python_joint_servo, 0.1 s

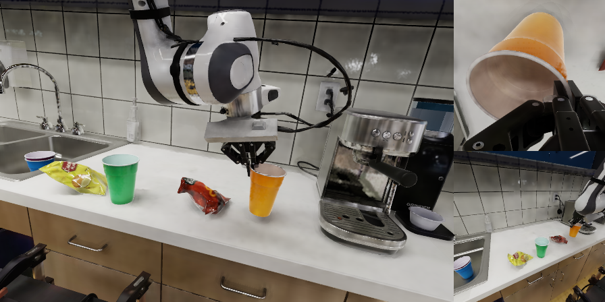R joints -17 13 -10 -145 -8 180 -20, 501 -244 130, 33 -20 -92, 3 98 -20, 6. Camera -29 -272 329, 94 17 -28, 21 -97 10
arm.servo_j([-0.298, 0.225, -0.167, -2.530, -0.133, 3.150, -0.356])
arm.gripper.move(0.006)

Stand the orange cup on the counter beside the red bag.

arm.servo_j([-0.303, 0.284, -0.165, -2.505, -0.134, 3.188, -0.358])
arm.gripper.move(0.000)
